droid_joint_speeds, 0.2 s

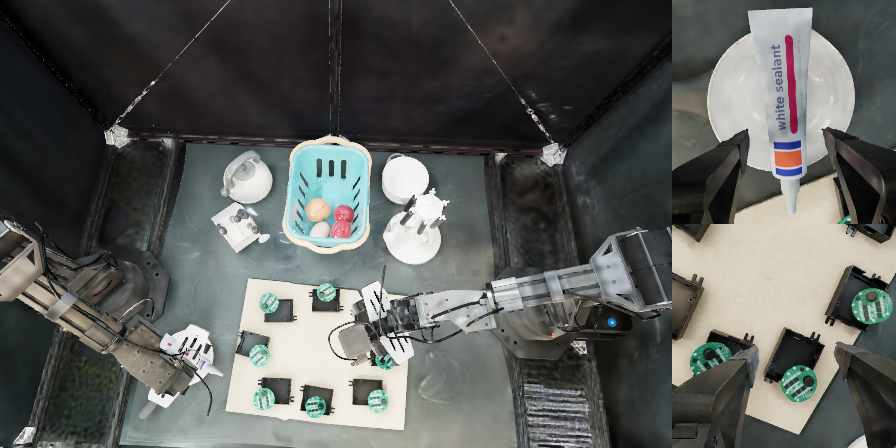R joints 10 -3 33 -2 36 -19, -62 -79 113, -6 42 -91, 87 47 16, 55. L joints -37 -2 43 1 62 167, -140 278 53, 12 16 -98, 91 -40 4, 53. Camera -149 -20 959, 34 1 -94, 4 -100 1

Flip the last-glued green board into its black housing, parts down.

[0.00, 0.00, 0.00, 0.00, 0.00, 0.00, 0.14, 0.05, -0.13, -0.23, 0.01, 0.26, -0.05, 0.09]
